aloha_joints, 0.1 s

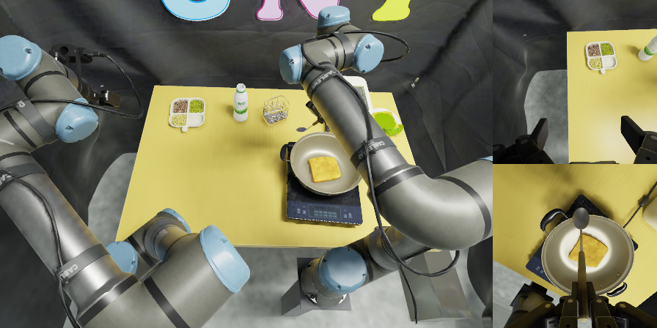R joints -67 -88 -90 -106 88 -13, 437 -277 321, -18 -13 -97, 59 -81 0, 13. L joints -45 -55 -109 -86 72 42, 376 367 418, 48 -1 -88, -1 -100 0, 88. Camera -177 -27 1035, 52 -1 -85, 2 -100 3
[-0.791, -0.952, -1.911, -1.498, 1.249, 0.726, 1.00, -1.170, -1.543, -1.564, -1.855, 1.533, -0.223, 0.14]

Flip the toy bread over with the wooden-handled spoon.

[-0.791, -0.952, -1.911, -1.498, 1.249, 0.726, 1.00, -1.164, -1.657, -1.445, -1.861, 1.638, 0.181, 0.00]
